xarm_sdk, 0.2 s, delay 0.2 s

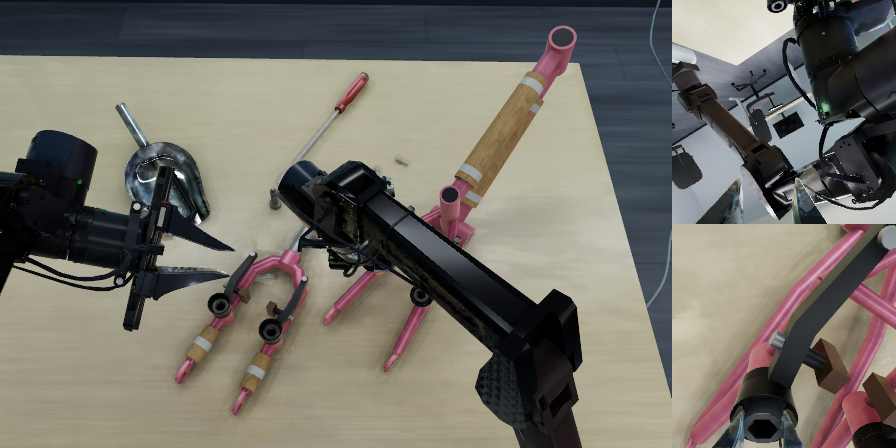R 361 -60 109, 24 -24 -94, -15 -97 21, 20. L 264 117 295, 1 -90 -43, 85 -22 48, 27. Camera -11 -6 849, 50 0 -86, 0 -100 0
right.set_servo_cartesian([361.2, -60.2, 109.0, 167.4, -15.7, -5.5])
right.set_gripper_position(191)
left.set_servo_cartesian([264.4, 116.5, 295.5, 132.1, 50.1, 35.2])
left.set_gripper_position(257)

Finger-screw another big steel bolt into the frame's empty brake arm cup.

right.set_servo_cartesian([361.2, -60.1, 107.3, 172.4, -17.8, -20.5])
right.set_gripper_position(0)
left.set_servo_cartesian([264.5, 116.7, 295.5, 132.1, 50.0, 35.3])
left.set_gripper_position(271)
